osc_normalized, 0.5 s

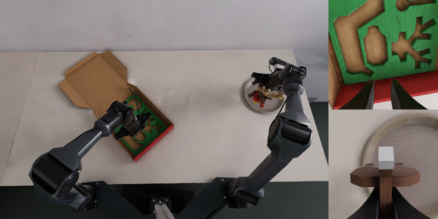R 453 -474 111, 31 0 -95, -42 -90 -13, 10. L 251 94 113, 0 -12 -99, 56 -82 11, 19. Camera 7 -11 956, 37 -1 -93, -2 -100 0

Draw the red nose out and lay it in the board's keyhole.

[-0.029, 0.367, -0.003, 0.183, -0.085, 0.063, 1.00, 0.054, -0.195, 0.086, -0.158, -0.079, -0.225, 0.60]
